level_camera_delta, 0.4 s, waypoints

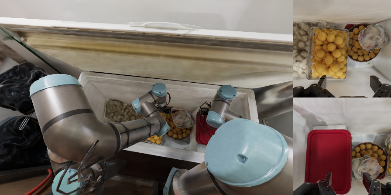R 351 869 205, 8 99 -13, -98 10 17, 64. L 35 905 240, 4 99 -16, 98 -7 -17, 88. Camera 1456, -6 92 38, 100 7 0

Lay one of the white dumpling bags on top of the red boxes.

R380605536491501480501 L334489528502500506499
